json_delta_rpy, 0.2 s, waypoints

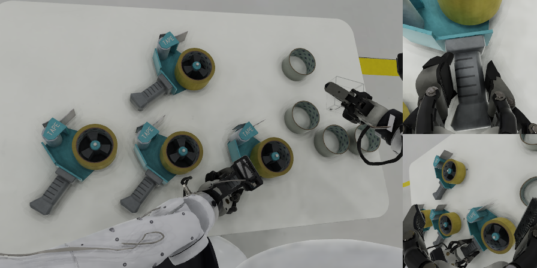R 401 -248 244, 70 38 -60, -7 -80 -59, 114. L 249 -84 33, 41 -68 -61, -87 -50 -2, 36. Camera 161 205 848, 24 -25 -94, -6 -97 24

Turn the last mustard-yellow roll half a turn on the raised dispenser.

{"right": {"position": {"x": -4.8, "y": 6.2, "z": 6.7}, "rotation": {"roll": -18.2, "pitch": -2.9, "yaw": 14.5}, "grip": 0.95}, "left": {"position": {"x": -4.4, "y": -4.2, "z": -8.9}, "rotation": {"roll": -0.6, "pitch": 0.1, "yaw": -0.3}, "grip": 0.00}}
